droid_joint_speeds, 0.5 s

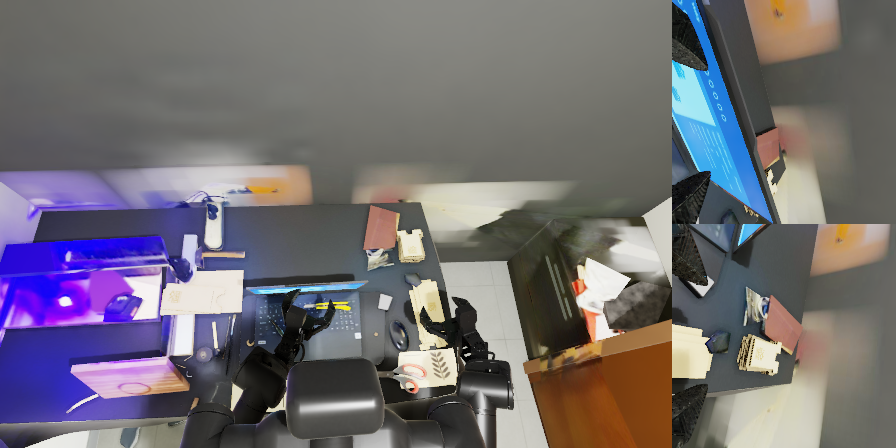R joints 31 -13 -22 -131 -7 39 31, 383 -329 219, 79 23 -56, 28 -96 0, 95. L joints 19 18 -25 -129 9 34 10, 418 39 232, 84 -34 -41, -37 -93 1, 95. Camera 57 -10 1467, 43 -1 -90, -3 -100 0

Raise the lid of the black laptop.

[0.00, 0.00, 0.00, 0.00, 0.00, 0.00, 0.00, 0.00, -0.41, -0.01, 0.01, 0.27, 0.21, 0.12, 0.00, 0.00]
